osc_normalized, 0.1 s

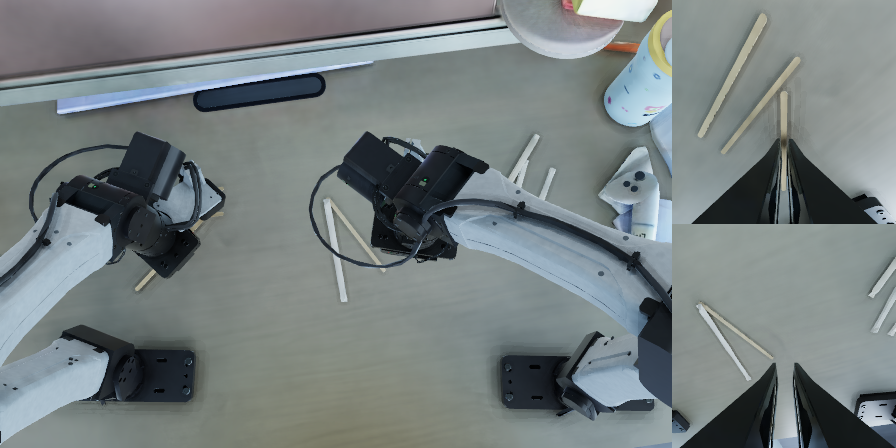R 181 -79 76, 4 1 -100, -14 -99 -2, 19. L 182 247 27, 8 -2 -100, -65 -76 -4, 9. Camera 1 -1 856, 25 2 -97, 2 -100 -2

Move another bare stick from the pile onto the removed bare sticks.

[-0.032, 0.077, -0.002, -0.002, 0.005, 0.042, 0.60, 0.001, 0.002, -0.003, 0.000, 0.000, 0.000, 0.69]
